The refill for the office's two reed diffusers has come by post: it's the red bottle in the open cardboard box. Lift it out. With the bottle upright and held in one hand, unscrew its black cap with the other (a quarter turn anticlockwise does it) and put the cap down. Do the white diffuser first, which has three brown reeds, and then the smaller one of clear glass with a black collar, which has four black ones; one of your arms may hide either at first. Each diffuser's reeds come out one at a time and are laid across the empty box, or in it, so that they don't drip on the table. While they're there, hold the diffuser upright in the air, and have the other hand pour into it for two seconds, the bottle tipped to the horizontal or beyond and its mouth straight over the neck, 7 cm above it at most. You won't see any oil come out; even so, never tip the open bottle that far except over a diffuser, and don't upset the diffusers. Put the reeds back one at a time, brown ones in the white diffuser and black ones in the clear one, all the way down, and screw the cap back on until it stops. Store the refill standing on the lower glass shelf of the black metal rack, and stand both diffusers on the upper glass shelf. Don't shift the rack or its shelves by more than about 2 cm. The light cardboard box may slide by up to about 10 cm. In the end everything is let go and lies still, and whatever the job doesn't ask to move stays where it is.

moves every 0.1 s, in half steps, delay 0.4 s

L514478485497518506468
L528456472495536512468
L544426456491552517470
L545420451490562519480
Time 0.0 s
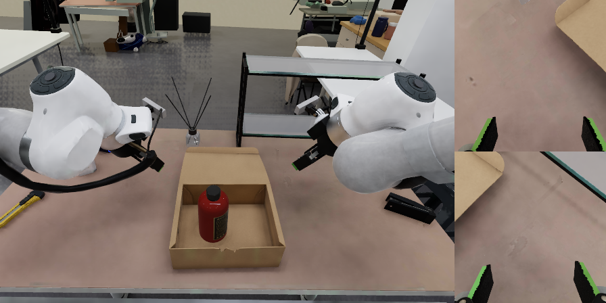C539 R558615384480585550578482561088e606507260 L449620381519587546583511445088e400507261

L552426447490564522489
L553430448491564521500
R491476492491494501500 L555444447491564521500
R480450486484490500500 L557454446491564521500
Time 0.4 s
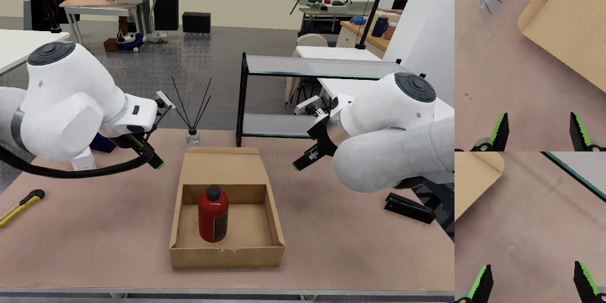C539 R558615384480585550578482561088e606507260 L456610375522590537561517423062e395508256

R466410478473482502500 L563468445490564522500
R462398471466478501500 L568478447490564522500
R464410474468480500500 L572492445490564522500
R471424482474484499500 L574498444492564523500
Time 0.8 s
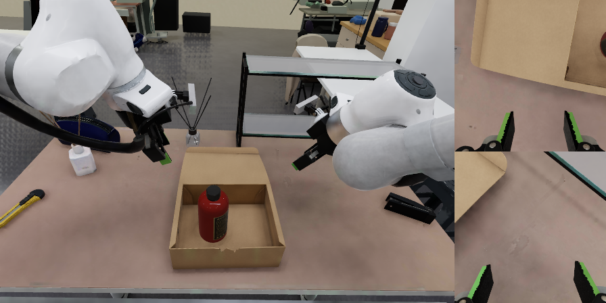C539 R557613383480586546576484563088e607507260 L468597363521595521515518403055e390509253

R480454489484490500500 L568502447493558520500
R486468492488492503500 L564500454494550517500
R495486499494496501500 L542500469495538515500
R497496499 L529498479497526511500
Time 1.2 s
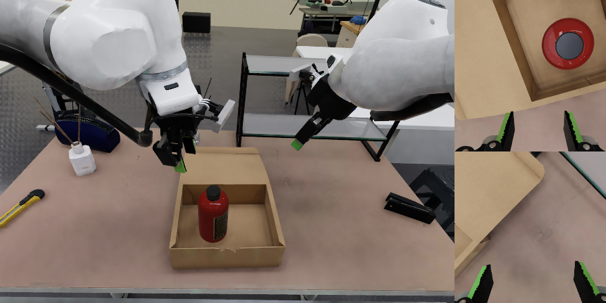C539 R550594377475594524567499574088e612507255 L482594351512599506465510407055e394508260

L511498491499512505500
hold
hold
hold
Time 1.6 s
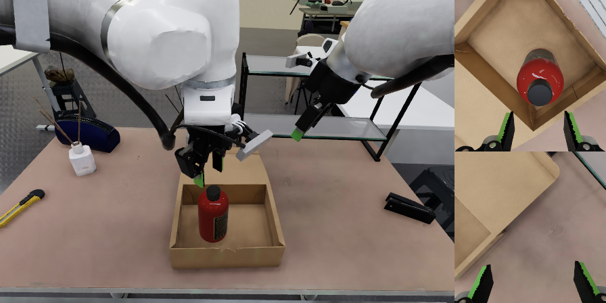C539 R548588376473595516564505577088e612507257 L494594342501600500436501424055e402507266

hold
L501516497
L506534494
L509548495
L508548498
L502536499
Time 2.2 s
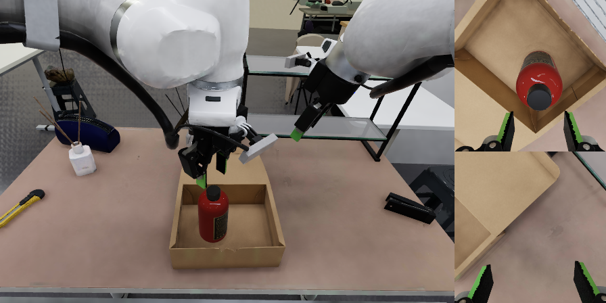C539 R548588376473595516563505577088e612507258 L495595341499600500433499426055e403508267

L500526500
L503512501501500497460
L504504502501500497460
L503500501500500500460
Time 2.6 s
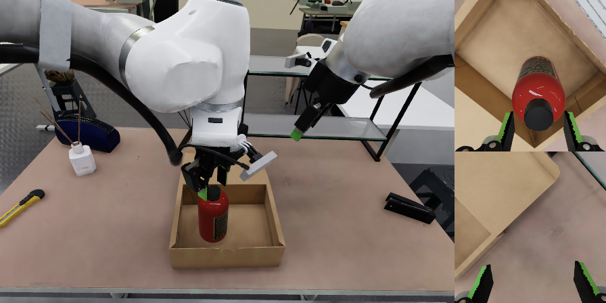C539 R548588376473595516563505577088e612507258 L495603340499600499433499426055e405508268

L499500498500500500460
L500500500500500500466
L500500500500500500470
L500500500500500500470
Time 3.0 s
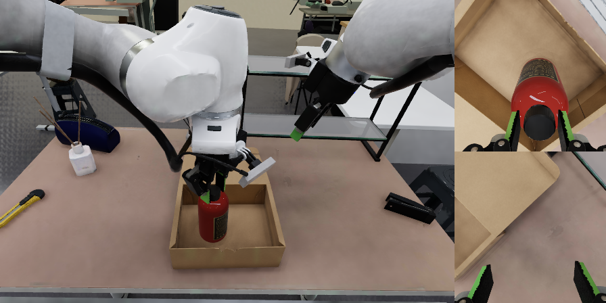C539 R548588376473595516563505577088e612507258 L496605340500600500433500426039e405508268

L500500500500500500470
hold
hold
hold
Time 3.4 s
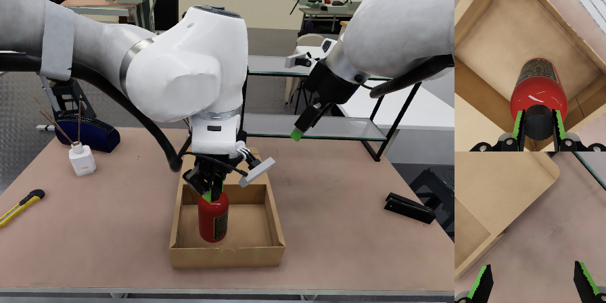C539 R548588376473595516563505577088e612507257 L495606340500600500433500426031e405508268

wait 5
R480496493507490517500 L500476500
R461490488515478533500 L500450500
R450488481518472547500 L501406502
R447490480519468549500 L500382504
R439488482521468552500 L502382531
R442488483519468553500 L505394557
R443486482521468552500 L509422583
R444482486521468552500 L512440588
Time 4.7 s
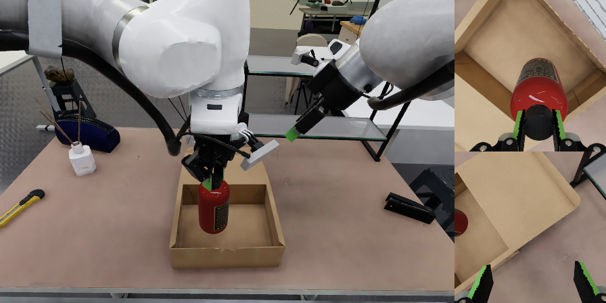C539 R540586373449584519548510587088e619508255 L496593340500600500433500426031e404508267

R444484484520470551500 L511456575
R448486486519472549500 L508460562
R462490494514480536500 L505470541
R469494499511484526500 L503478529
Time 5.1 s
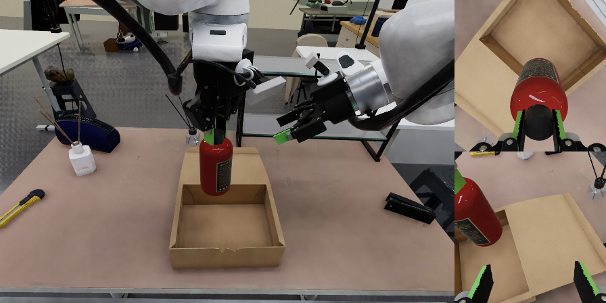C539 R527583369419557513522510597088e628510260 L496574353500600500433500425031e408508271

R485496502506492510500 L503490512
R497498506 L501494502
R501498506 L501496497
L499496498
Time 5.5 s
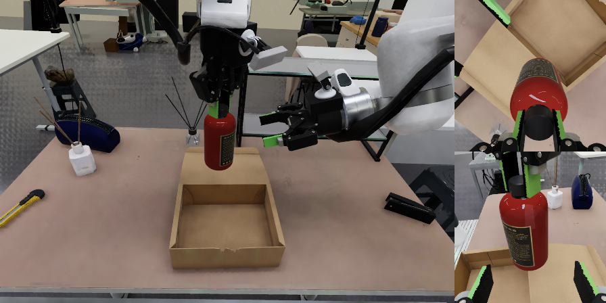C539 R518581365404529501501502600088e630510269 L498568365500600500433500426031e415510278

L500496500
L500496500
hold
hold
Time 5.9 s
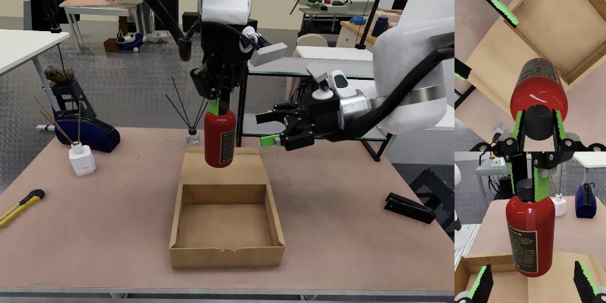C539 R517580365403525499499501600088e629510271 L498567366499600500433500426031e416511280

hold
hold
R478506499
R455510498
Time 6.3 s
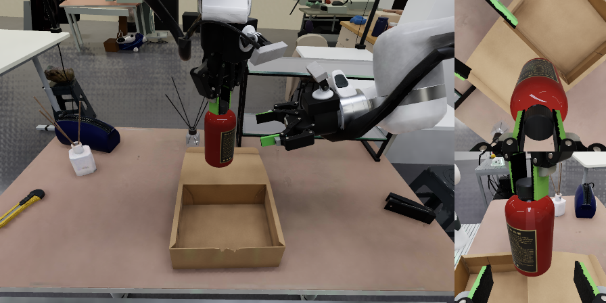C539 R517580366403526499499501600088e628510271 L498567365500600500433500426031e416511280

R431518501
R428518503501502502500
R433516504
R438514501
R451510503
R463506503
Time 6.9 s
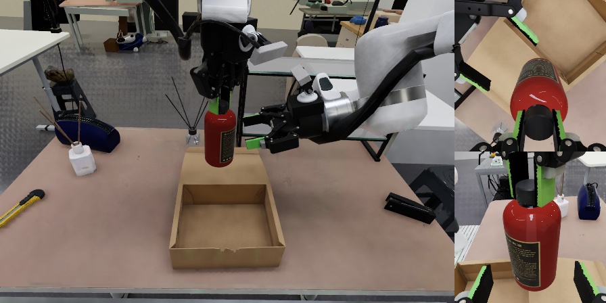C539 R507582365403526499499501600088e622509274 L498567366500600500433500426031e416511280

R486502504501500502460
R497500502501500502460
R501500502501500502460
R501500502501500502460
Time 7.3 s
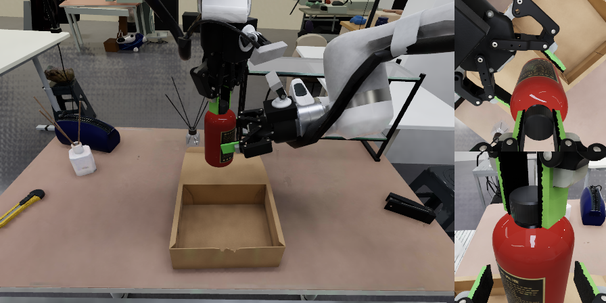C539 R495585365403525499500501600088e612508278 L498567366500600500433500426031e416511280

R500500500500500500460
R500502500500500500460
R500502500500500500460
hold
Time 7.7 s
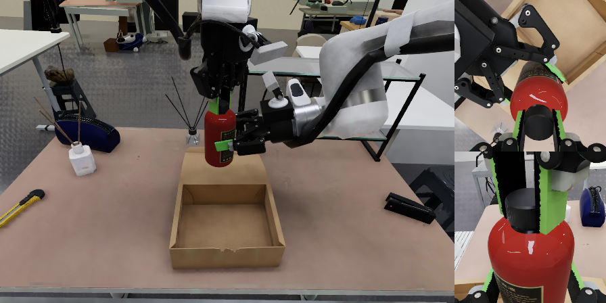C539 R494585365403525500500501600070e610508278 L498567366500600500433500426031e416511280

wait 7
L500500500500474500490
L500500500500448500490
L500500500500422500490
L500500500500404500490
L500498500500398500490
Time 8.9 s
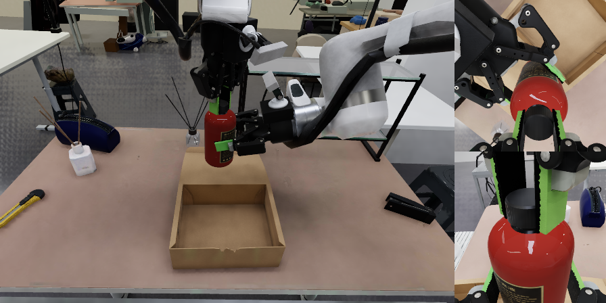C539 R494585365403525500500501600070e610508278 L498567366500600500436499423031e416511280

L501500502500398500490
L501498502500404500490
L501498502501412502490
L499496503501428502490
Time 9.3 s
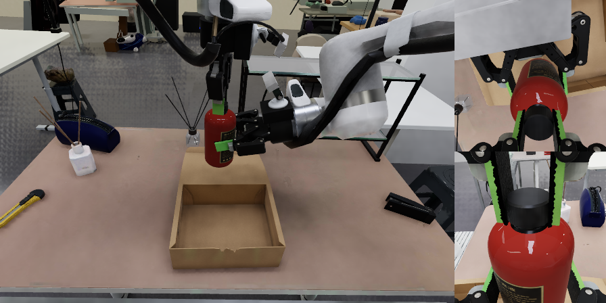C539 R494585365403525500500501600070e610508278 L498567365500600499492499400031e416511280

R499492498 L499498503501440502490
R498490501 L500502504500468500490
R499494498 L500504504500492500490
L499506503
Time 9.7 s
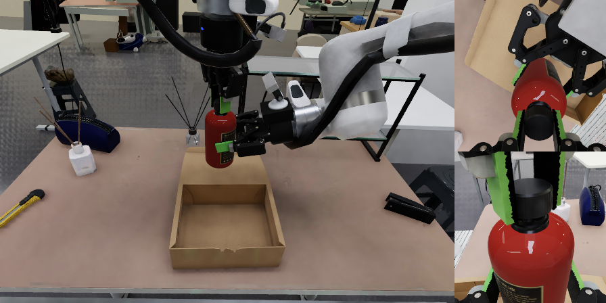C539 R495586365403525500500501600070e610508278 L498566365500600499557499418031e416511280

L499506503
L498506504
L500506504
L500504504
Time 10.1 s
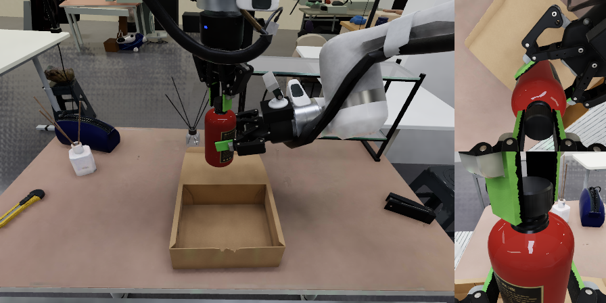C539 R494585365403525500500500600070e610508278 L498565365501600499572499431031e416511280

L500502504
L499500503
L499500503
L498480504
L498458504
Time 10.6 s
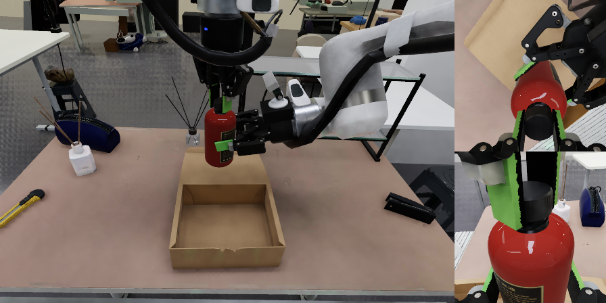C539 R494585365403525500500501600070e610508278 L498566365500600499572499431031e416511280

L470454496
L444468484
R501500506 L401492465
R500498504 L376498456
L370536455
L386566462
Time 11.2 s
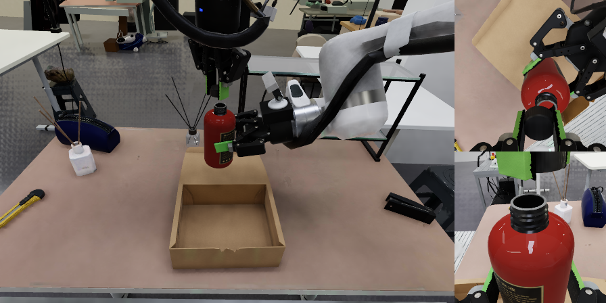C539 R494585364403525499499501600070e610508278 L494559365500600500572500431031e414510278

R529502502 L416610470
R555502503 L436626477
R601500504500504500490 L452634481
R624498502 L456636484
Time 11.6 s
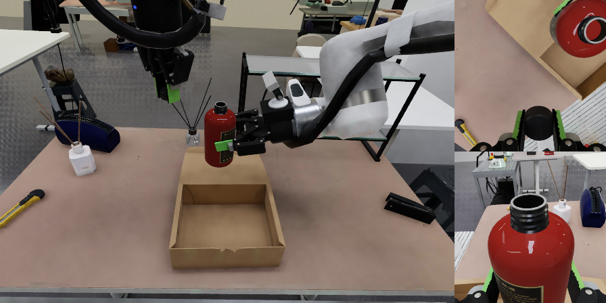C539 R494585365403525500500500600070e611508278 L470560358500600500572500431031e399508265

R636502500500504500490 L456632484
R633502499 L455634482
R629504499499504498490 L458630483
R630502501 L461626485
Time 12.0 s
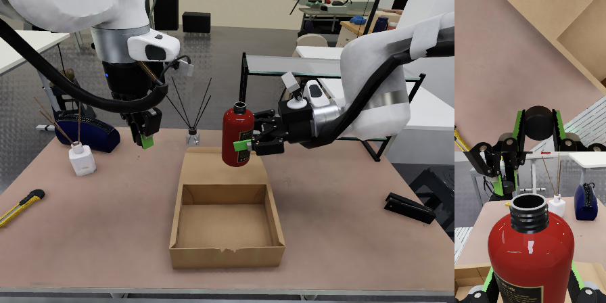C539 R508586367403525502502500600070e619509275 L457586354500600499572500431031e390508256

R625502500500504500490 L474612492
R617500499 L485602495
R594502499 L495588496
R575502498499500498490 L498580497
